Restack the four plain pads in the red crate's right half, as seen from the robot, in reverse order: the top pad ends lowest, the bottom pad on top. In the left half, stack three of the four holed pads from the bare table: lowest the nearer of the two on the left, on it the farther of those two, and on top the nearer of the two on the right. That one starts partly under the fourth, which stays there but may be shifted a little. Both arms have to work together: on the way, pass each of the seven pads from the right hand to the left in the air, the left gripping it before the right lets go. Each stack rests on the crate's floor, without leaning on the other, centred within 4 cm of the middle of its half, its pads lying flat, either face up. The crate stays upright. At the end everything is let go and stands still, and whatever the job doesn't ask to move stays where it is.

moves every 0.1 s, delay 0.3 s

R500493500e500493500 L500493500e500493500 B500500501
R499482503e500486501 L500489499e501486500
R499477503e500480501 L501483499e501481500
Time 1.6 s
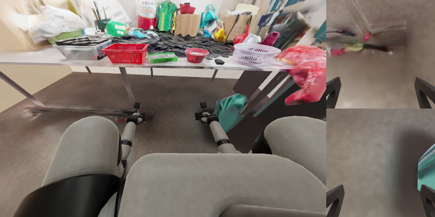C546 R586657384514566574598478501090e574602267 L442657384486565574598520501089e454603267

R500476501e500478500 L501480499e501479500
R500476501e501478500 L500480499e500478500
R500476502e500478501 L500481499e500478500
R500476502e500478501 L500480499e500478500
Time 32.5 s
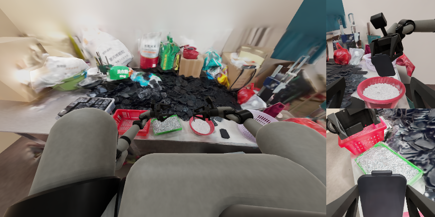C546 R543616351407529522529521593054e605585253 L511614353596473499499500400078e445595273

R460480506513488514490 L505500499
R474487505509492509490 L504499499
R482490502506495505490 L504499499e497495503
R492495501503498502490 L503499499e497495504
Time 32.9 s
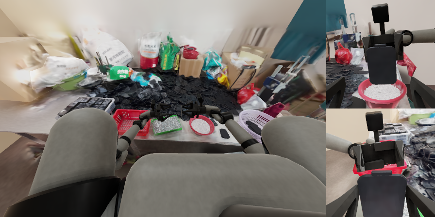C546 R525609353400505506506506600054e594593260 L512614354596473499499500400078e445595273

R496498500
L498500502
hold
R498500499
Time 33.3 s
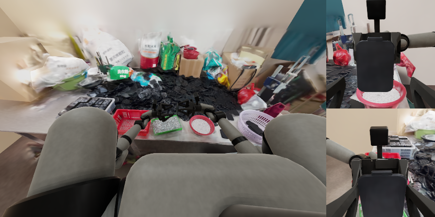C546 R521607354400500502502501600054e589595264 L514613353596472498498501400078e445595274

hold
hold
hold
hold
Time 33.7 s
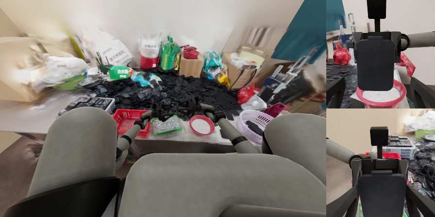C546 R521607354400500502502501600054e589595264 L514614353596473498498500400078e445595274

hold
L508500500
L515500500
L518500499
L515499497
L512498498500501500494
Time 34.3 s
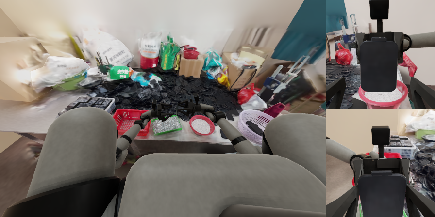C546 R520607354400500502502501600054e589595264 L514614354596473500500500400078e446594274

L511499499500501501494
L513499498
L512498499
L512499498
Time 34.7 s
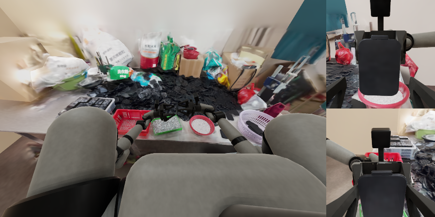C546 R520607354400500502502501600054e589595264 L518614354596474500500500400072e447595274

L512499498
L511500498
L507500498500501500474
L505500498500501500474
